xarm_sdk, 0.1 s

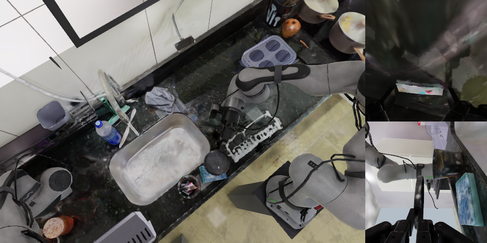R 299 -196 125, -56 82 -3, 2 -3 -100, 10. L 687 490 9, 44 44 -78, -72 70 -1, 81. Camera 254 44 1027, 25 -19 -95, -61 -80 0
right.set_servo_cartesian([299.5, -196.1, 124.5, -91.8, 0.0, 34.4])
right.set_gripper_position(92)
left.set_servo_cartesian([687.1, 490.5, 8.6, -179.6, 38.4, -134.1])
left.set_gripper_position(776)

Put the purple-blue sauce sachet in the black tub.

right.set_servo_cartesian([299.3, -196.2, 124.6, -91.7, 0.0, 34.3])
right.set_gripper_position(1)
left.set_servo_cartesian([687.3, 491.6, 9.0, -180.1, 38.8, -134.3])
left.set_gripper_position(385)
